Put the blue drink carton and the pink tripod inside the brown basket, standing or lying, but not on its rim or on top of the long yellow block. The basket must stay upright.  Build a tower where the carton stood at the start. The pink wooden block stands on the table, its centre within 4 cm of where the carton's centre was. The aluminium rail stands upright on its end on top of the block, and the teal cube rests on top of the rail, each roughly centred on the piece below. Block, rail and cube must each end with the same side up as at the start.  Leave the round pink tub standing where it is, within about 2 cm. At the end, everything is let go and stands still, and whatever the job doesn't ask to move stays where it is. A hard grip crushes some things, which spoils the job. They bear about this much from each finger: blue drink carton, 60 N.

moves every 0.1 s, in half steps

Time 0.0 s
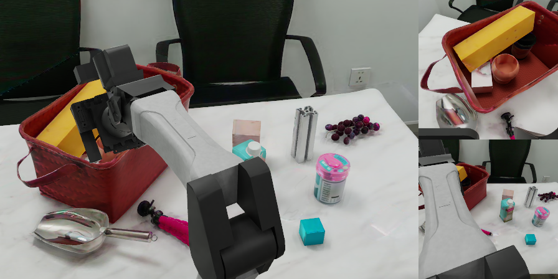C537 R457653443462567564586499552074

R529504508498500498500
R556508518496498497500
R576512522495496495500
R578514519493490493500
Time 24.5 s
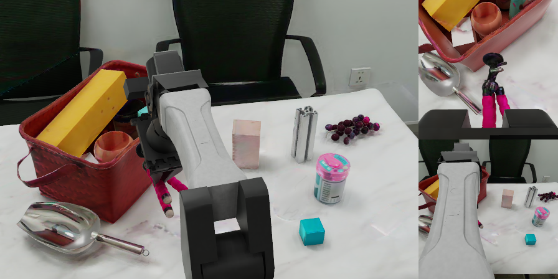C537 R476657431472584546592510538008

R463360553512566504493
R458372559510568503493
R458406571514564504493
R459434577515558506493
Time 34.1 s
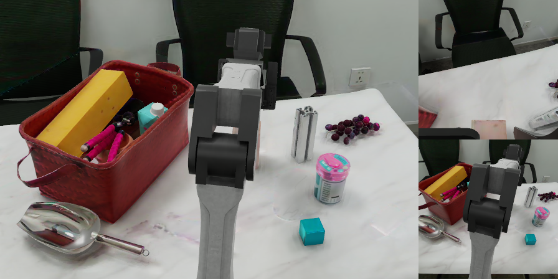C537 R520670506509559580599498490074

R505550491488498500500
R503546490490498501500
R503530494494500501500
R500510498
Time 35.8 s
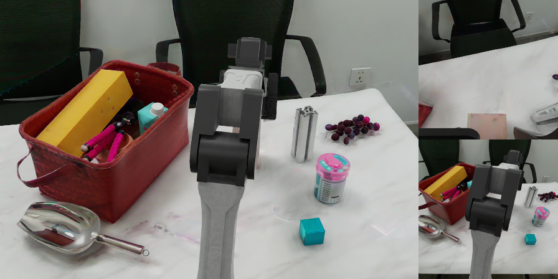C537 R521677505508564577600498491074

R500560500488500502500
R500560500486500502500
R500554500488500502500
R500544500490500501500
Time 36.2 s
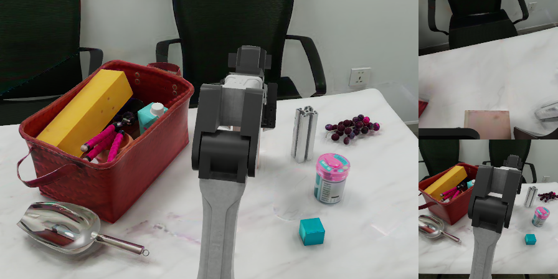C537 R521684505508567573600499491074

R500536500492500501500
R500532500492500501500
R500534500492500501500
R500536500492500501500
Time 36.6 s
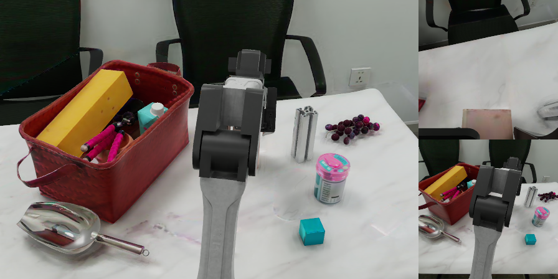C537 R521687505507569572600499491074

R500532500494500501500
R500524500
R500520500
R500520500
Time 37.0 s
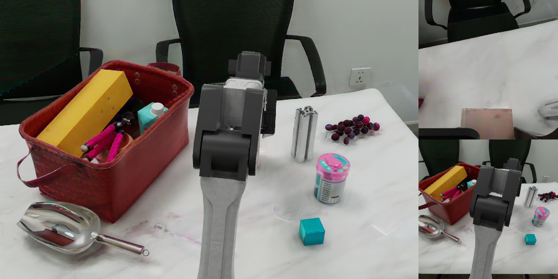C537 R521688505507570571600499491074

R500518500
R500516500
R500510500
hold
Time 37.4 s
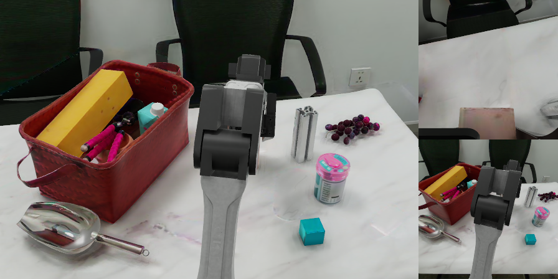C537 R521690504507571570600499491074

hold
hold
R500498502500500500466
R500500502500500500466
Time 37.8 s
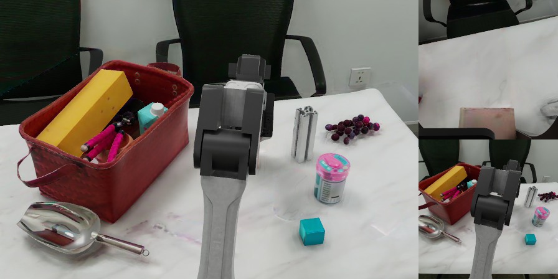C537 R521690505507571570600499491062

R500498502500500500478
R500498500500500500479
R500498500500500500479
R501466492
R500432484500502500490
R500430456500506500490
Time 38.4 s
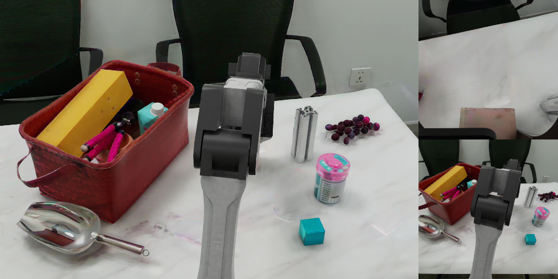C537 R520690502506574567600499491061

R502428438508508499490
R504426424512510498490
R507428420514512498490
R508434422517514496490
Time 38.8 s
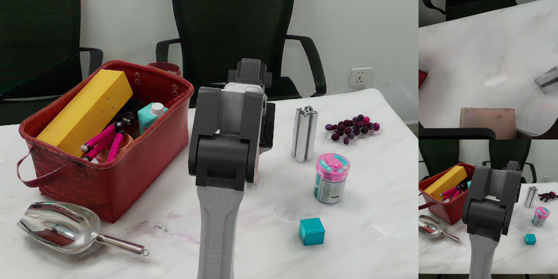C537 R520688489507576565599501489061

R510442427515514496490
R511446447515512496490
R512462469515510494490
R510474483515508494490
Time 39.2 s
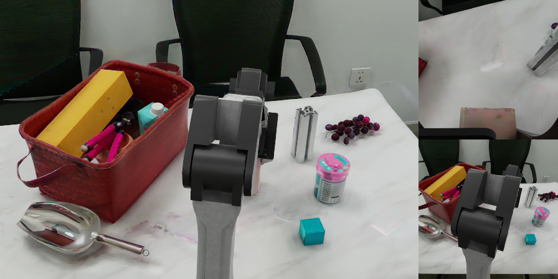C537 R520688481509575565599501485061

R508484483513508496490
R508484485513506496490
R510480487511506495490
R508484485508506497490
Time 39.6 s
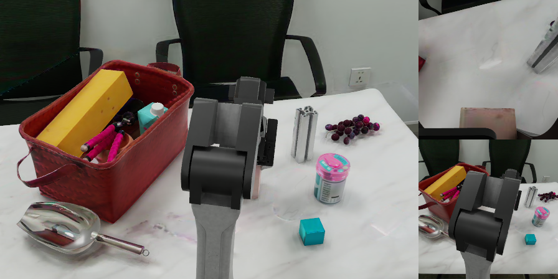C537 R520690479510573567599500485061

R508490485506506497490
R508494483504506497490
R509500481504508497490
R509502481502508498490
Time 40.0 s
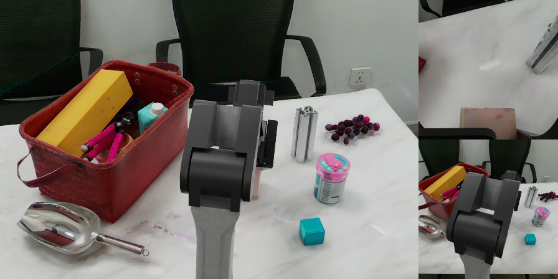C537 R520690479511571569599500484061

R509502481500506498490
R508502483498506498490
R508502483498506498490
R508502483498506498490
R508502483498506498490
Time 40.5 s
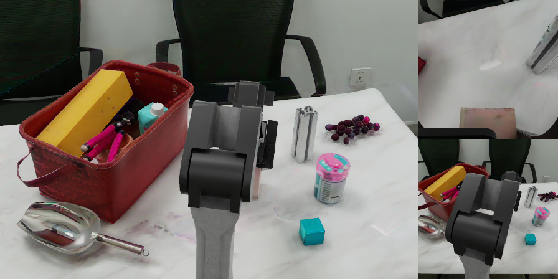C537 R520690479511571570599500484061

R508502483498506498490
R508502487498506500490
R505502491
R503500494
